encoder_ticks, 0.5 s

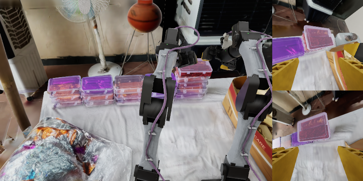R joints -11 111 121 -67 -21 9, 471 -190 276, 57 26 -78, -11 -92 -38, 92. L joints -17 106 103 -41 20 -21, 465 -41 275, 55 -53 -65, -25 -84 48, 92. Camera -354 219 855, 74 -4 -67, -5 -100 0
1922,3309,3423,1286,1809,2148,92,1854,3249,3221,1580,2281,1814,92

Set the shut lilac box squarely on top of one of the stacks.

done
